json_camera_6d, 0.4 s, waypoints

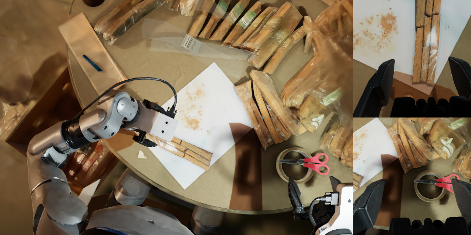R 281 132 652, -6 -66 75, 100 0 7, 84. L -42 32 786, 48 33 81, -36 92 -16, 68. Camera 858, 0 -19 -98
{"right": {"position": [0.281, 0.132, 0.652], "rotation": [0.049, -0.748, -0.662, 0.997, 0.000, 0.074], "gripper": 0.084}, "left": {"position": [-0.042, 0.032, 0.786], "rotation": [0.800, 0.217, -0.559, -0.362, 0.918, -0.161], "gripper": 0.068}}

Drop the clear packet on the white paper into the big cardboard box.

{"right": {"position": [0.281, 0.132, 0.652], "rotation": [0.048, -0.748, -0.662, 0.997, 0.000, 0.073], "gripper": 0.084}, "left": {"position": [-0.011, 0.056, 0.790], "rotation": [0.788, 0.309, -0.532, -0.462, 0.869, -0.179], "gripper": 0.069}}
